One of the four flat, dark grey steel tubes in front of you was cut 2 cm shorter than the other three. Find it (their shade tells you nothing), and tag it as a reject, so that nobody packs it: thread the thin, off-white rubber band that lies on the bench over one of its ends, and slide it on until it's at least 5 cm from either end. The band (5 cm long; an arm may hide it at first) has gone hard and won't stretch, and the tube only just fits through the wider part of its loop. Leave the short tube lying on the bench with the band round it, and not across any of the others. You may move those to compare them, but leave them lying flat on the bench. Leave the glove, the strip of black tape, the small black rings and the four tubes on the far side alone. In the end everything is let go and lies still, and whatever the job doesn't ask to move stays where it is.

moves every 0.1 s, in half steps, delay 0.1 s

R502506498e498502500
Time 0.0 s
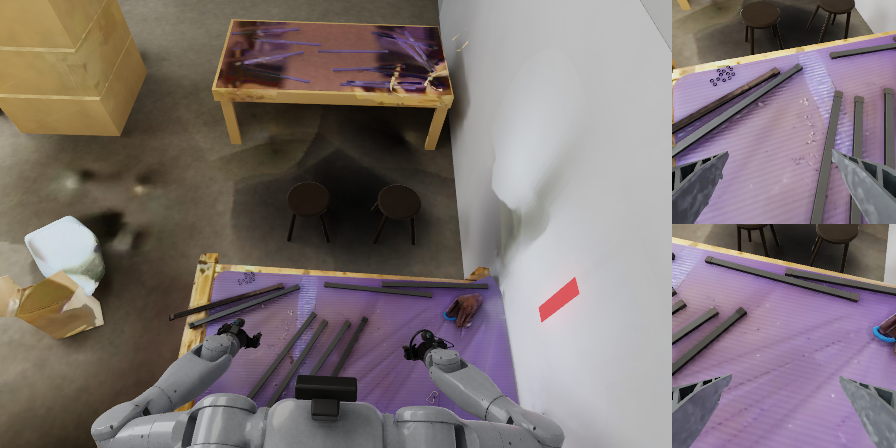C557 R580854361488583555598500521082e615749274 L433852370519580557595499470083e389754278

R505526492498494496500e494510505
R508552481493486495500e491520509
R511576471489480491500e485530513
R517594460485476487500e480538520
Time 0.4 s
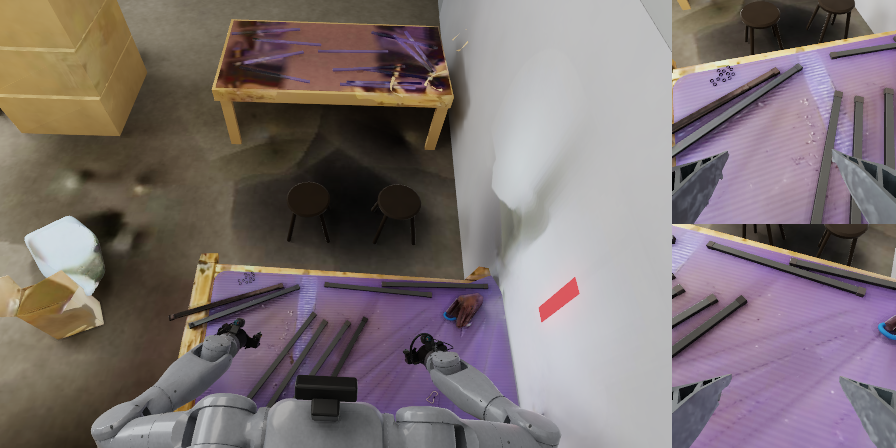C557 R582863358487585551595497530082e613753276 L433852370519580557595499470083e389754278

R516604448483470487500e474542524
R519610440479464486500e471544531
R526610431474462482500e467542535
R534600429472460480500e465540539
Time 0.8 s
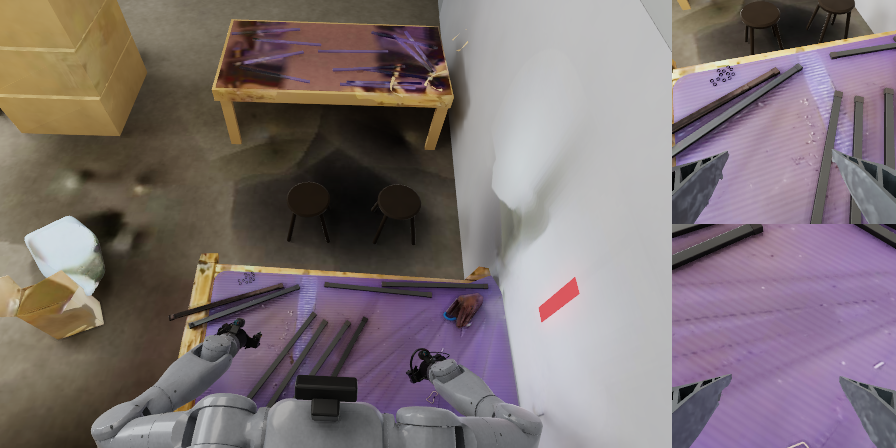C557 R586883346485592536586494551082e609759280 L433852370519580557595499470083e389754278

R542586430470458481500e465536539
R551570437470462481500e465532539
R554552449474466480500e467526537
R551534461478470482500e473518533
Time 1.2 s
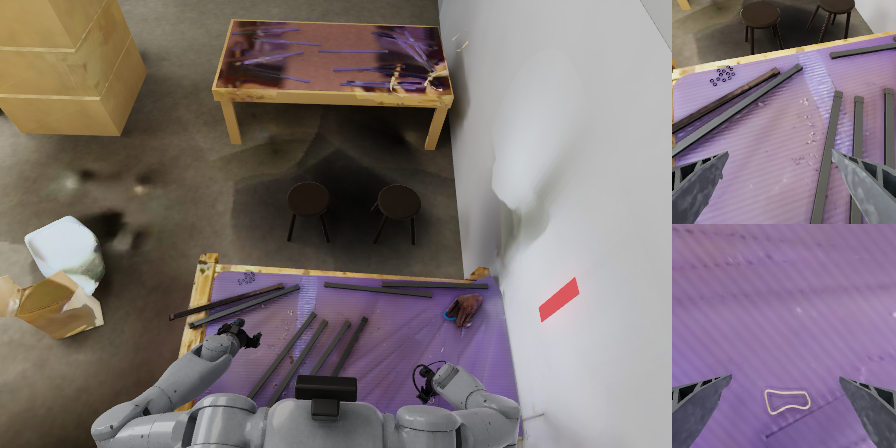C557 R596899331492599512567497574082e603766287 L433852370519580557595499470083e389754278

R542520476483478485500e478512526
R525510490491488491500e487508515
R508504499498496496500e495504507
hold
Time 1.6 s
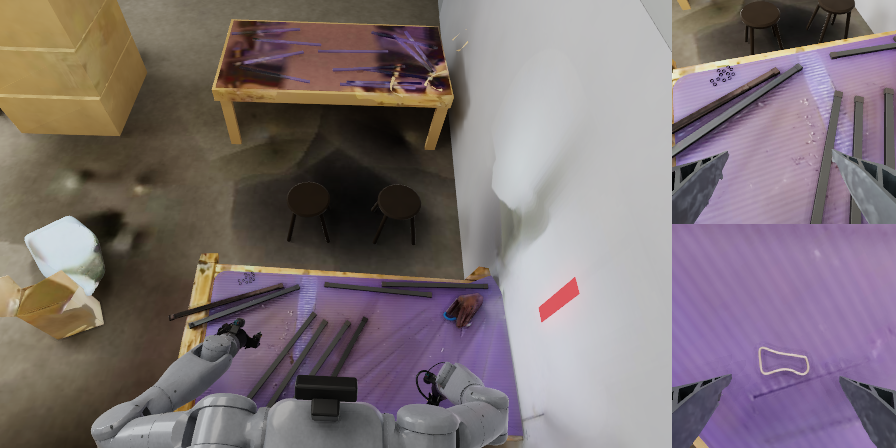C557 R603903326500600501556499583082e599769291 L433852370519580557595499470083e389755278

hold
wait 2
L502510498e504506502
L505540490494500501500e514526505
L516580480486500503500e533552509
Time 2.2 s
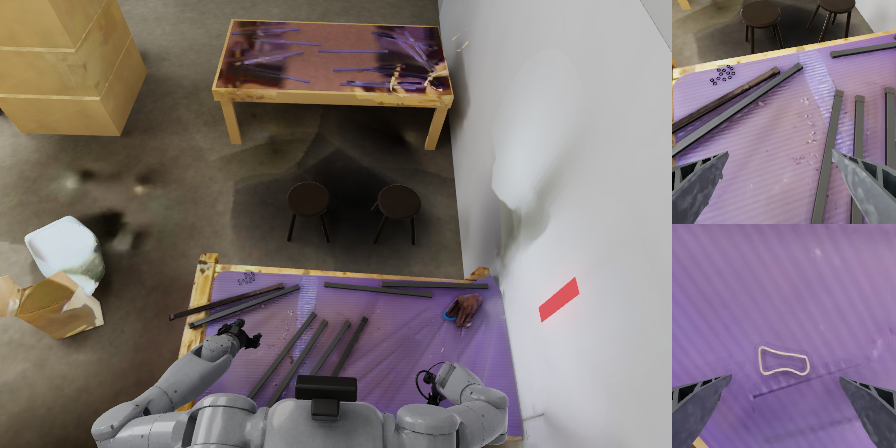C557 R603903327500600501556499583082e599769292 L433854370518581556595499470083e391756279

L535614469480500504500e550572518
L563632460476506504500e567582528
L586636454472512504500e582584539
L607628457472516506500e595580548
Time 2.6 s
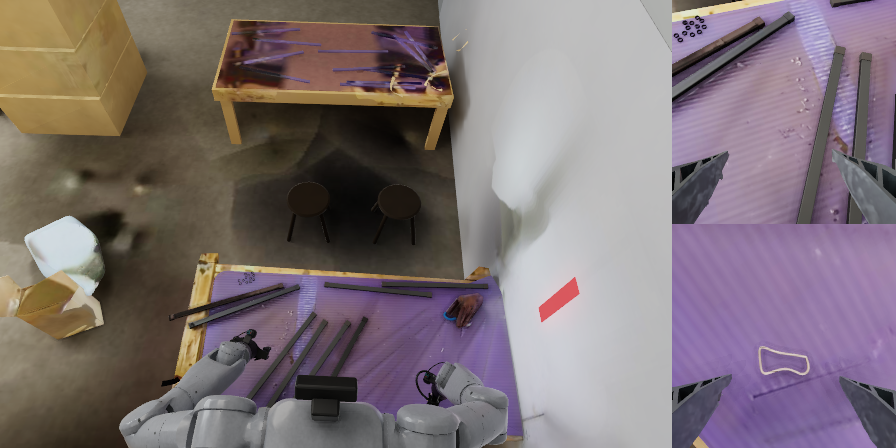C557 R603903327500600501556499583082e599769292 L441877363516589543595499467083e401769283

L617610460477522508500e599568554
L616586468481526510500e597552554
L598562477485524511500e589538548
L577540489489520509500e572524540
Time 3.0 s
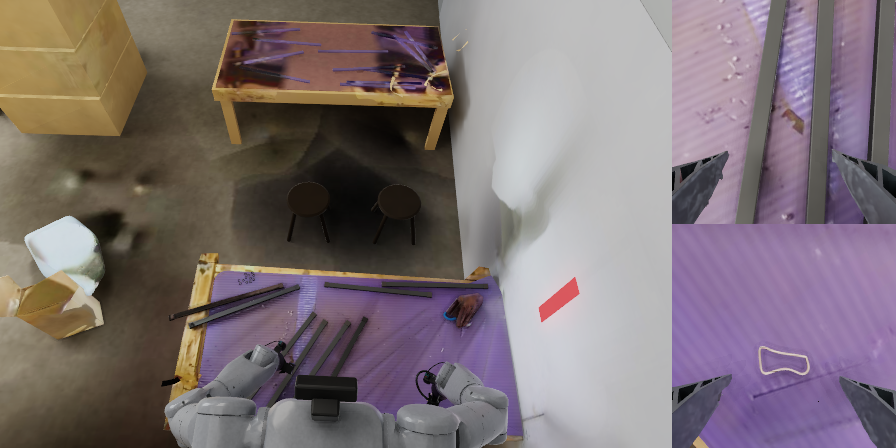C557 R603903327500600501556499583082e599769292 L462898354515596525588499453083e418781292

L548522496494514505500e544512526
L518508500498506502500e519504512
hold
hold
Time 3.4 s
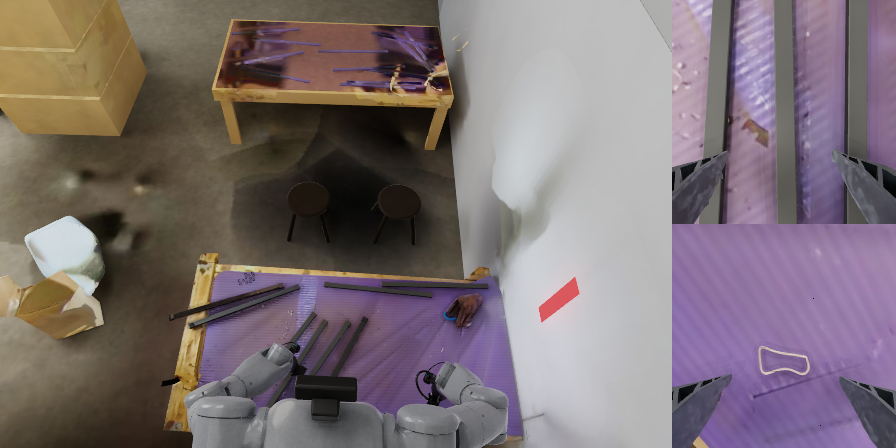C557 R603903327500600501556499583082e599769292 L470902353513597521584500446083e427784297

hold
hold
R500502500500500500475 L502502500500500500460
R500506500500500500475 L502506500500498500460
R498508500500500500485 L504508500500498500467
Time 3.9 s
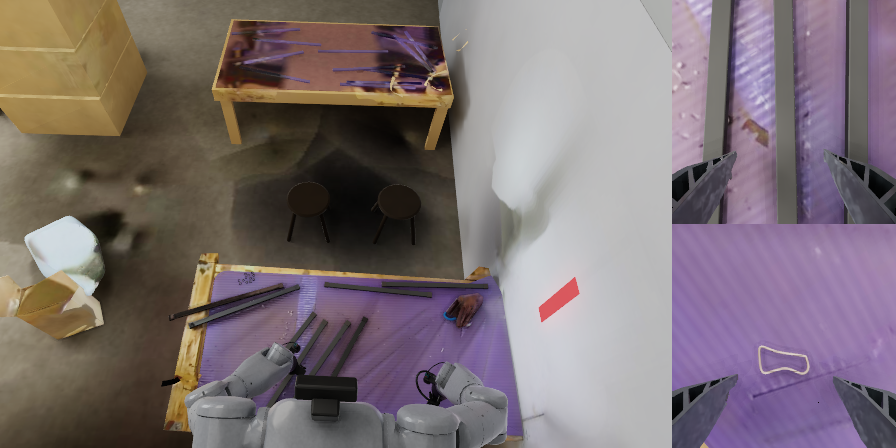C557 R603903327500600501556499583066e599769292 L470903353513597520585500447060e427784297

R496508500 L504508500500500500486
R496510500 L504508500500500500495
R498510500 L504508500
R498508498 L506506499
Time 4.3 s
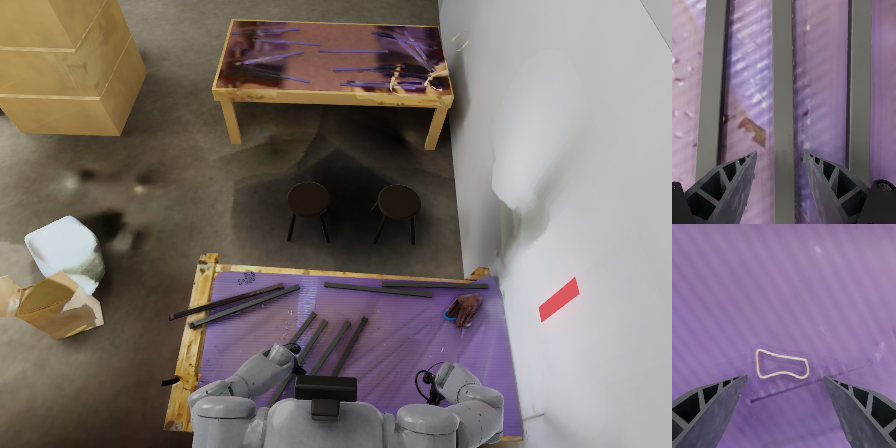C557 R603905327500600501556499583058e597771293 L470905352513597520585500447037e429785297

R496508498 L504506502
R496510498 L504508500
R496510498 L504508500
R498510496 L504508500
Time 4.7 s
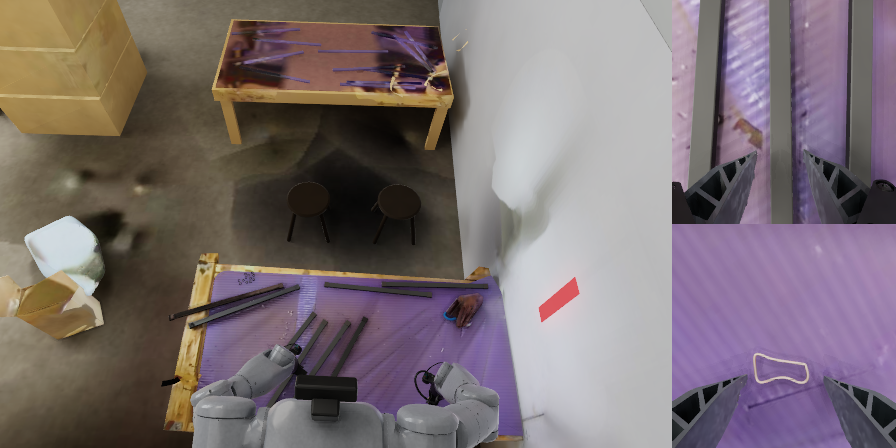C557 R603906327500600501556499583058e595772293 L471906352513597520585500447037e431785298

R498510496 L504508502
R498510496 L502508500
R496510498 L504508500
R498508498 L502506500
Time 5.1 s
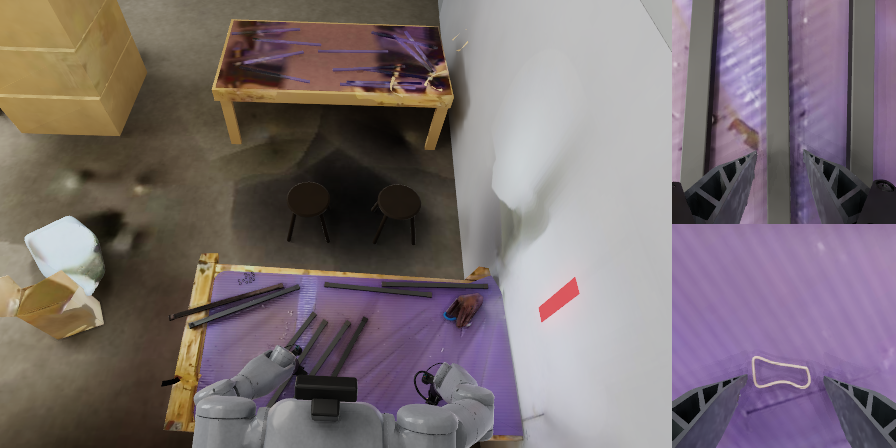C557 R603908327500600501556499583058e593774294 L471908352513597520585500447037e432786298

R498506498 L502504502
R498504496 L502504502
R498504496 L502504502
R498506496
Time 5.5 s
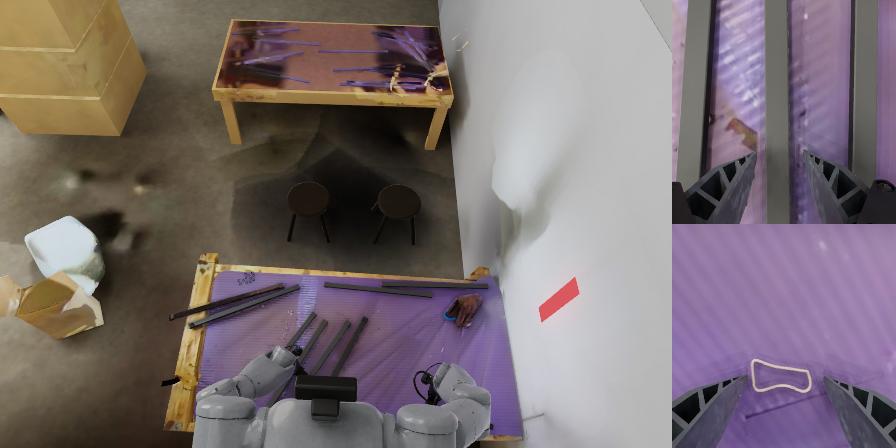C557 R603909327500600501556499583058e591775294 L471909352513597520585500447037e434786298

R500506498 L500502502
R498504496 L502502502
R498504498 L502502502
R500504498
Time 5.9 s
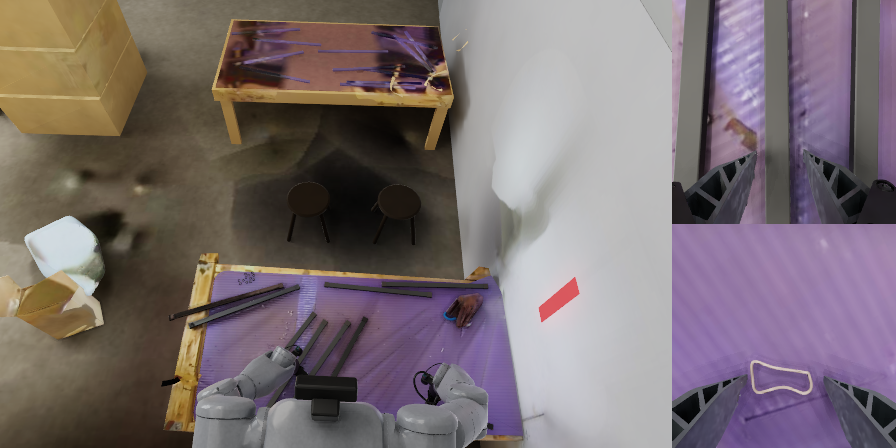C557 R603910327500600501556499583058e590775295 L471909352512597520585500447037e434786299

R500504498
R500504498
R498504498
R498504496
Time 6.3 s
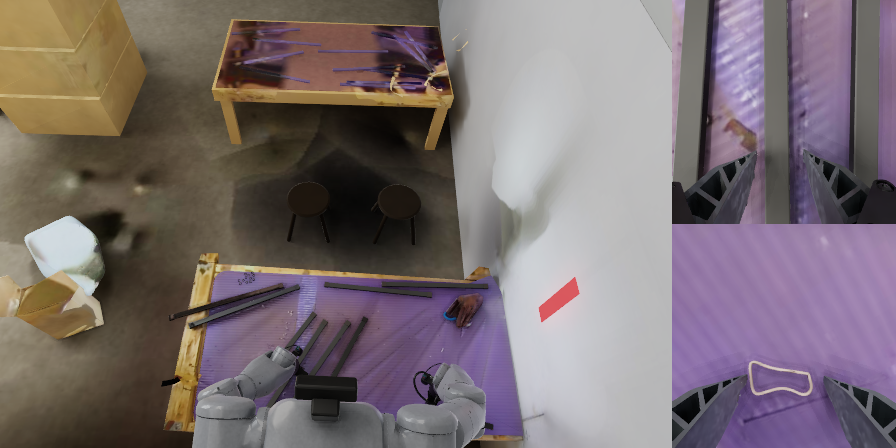C557 R603910327500600501556499583058e588776295 L472909352513597520585500447037e434786299

R500500500
hold
R500498500
hold
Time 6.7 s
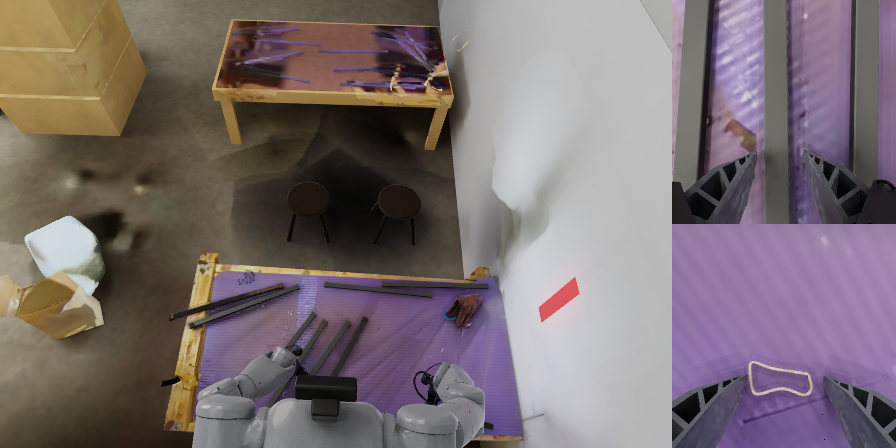C557 R603910327500600501556499583058e588776295 L472909352513597520585500447037e434786299

hold
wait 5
R500502498
hold
R498502498500500500481 L500500500500500500464
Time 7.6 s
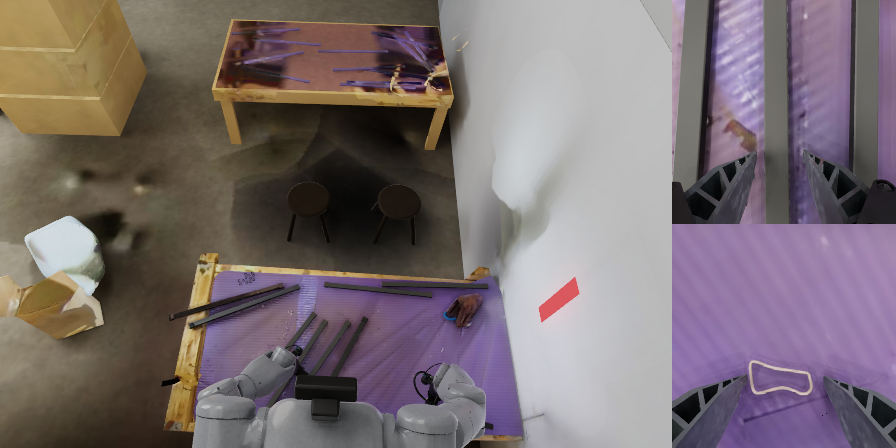C557 R603910327500600501556499583058e589776295 L472909352513597520585500447037e434786299

R496502498500500500481 L500500500500500500464
R498502498500500500488 L500500500500500500478
R498502496500500500493 L500500500500500500481
R496500496500500500493 L500500500500500500481
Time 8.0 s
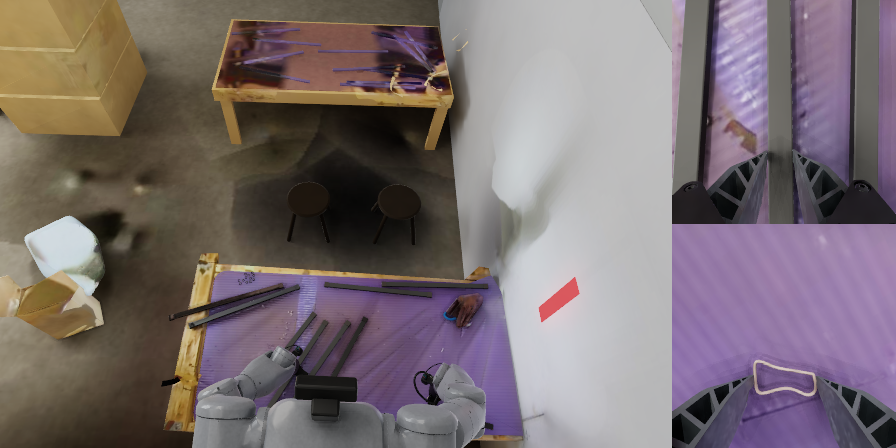C557 R603910328501600501556498583046e589776295 L472909352513597520585500447020e434786299

R496500496498500500493 L500500500500500500481
hold
hold
hold
